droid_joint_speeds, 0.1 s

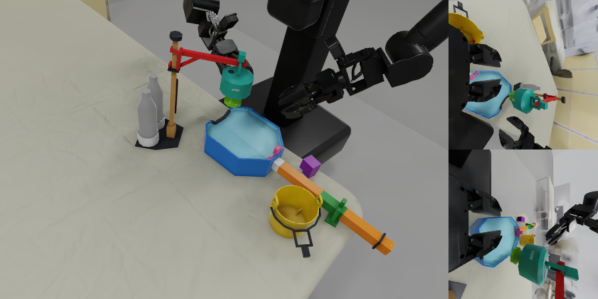R joints -19 -54 61 -128 -25 18 25, 230 61 198, 0 90 -44, 100 0 0, 41. L joints -5 124 -62 -137 66 -29 4, 322 298 294, 65 -48 -59, -62 -78 -6, 34. Camera 989 687 865, -52 -46 -72, -75 65 13

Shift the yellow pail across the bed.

[0.00, 0.00, 0.00, 0.00, 0.00, 0.00, 0.00, 0.51, 0.05, -0.06, 0.04, 0.07, 0.05, 0.08, 0.05, 0.60]
